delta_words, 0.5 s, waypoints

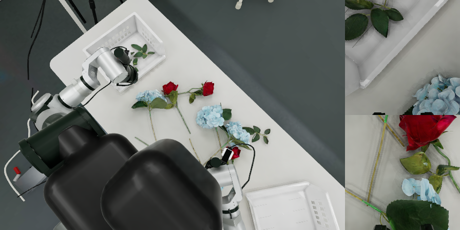R 210 916 -86, 20 98 2, 86 -17 -48, 27. L -213 874 341, 5 98 17, 99 -3 -10, 27. Camera 1056, 0 98 18, 100 0 0

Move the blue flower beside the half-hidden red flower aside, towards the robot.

R left 39 down 54 away 40 tipnear 6 cw 16 tipright 3 close 1 L right 73 up 8 near 92 tipnear 5 ccw 15 tipleft 1 close 1
